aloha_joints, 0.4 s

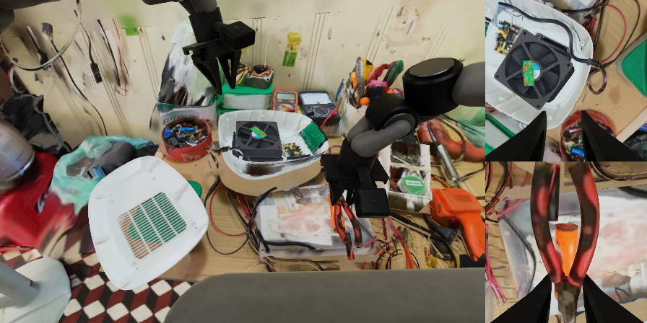R joints -82 60 -89 -113 -21 -39 -64, 334 -137 95, -14 0 -99, 7 100 -1, 27. L joints -91 32 -78 -61 27 -35 -91, 516 92 248, -23 -23 -95, -60 80 -5, 30. Torso joints 360. Base. Camera 63 62 500, 69 -1 -73, -2 -100 -1
[-1.596, 0.553, -1.356, -1.060, 0.470, -0.615, -1.583, 0.33, -1.438, 1.042, -1.558, -1.975, -0.365, -0.686, -1.117, 0.30, 0.360, 0.000, 0.000, 0.000]

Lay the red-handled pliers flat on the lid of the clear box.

[-1.596, 0.553, -1.356, -1.060, 0.470, -0.615, -1.583, 0.33, -1.386, 0.860, -1.546, -1.958, -0.337, -0.523, -1.153, 0.00, 0.360, 0.000, 0.000, 0.000]
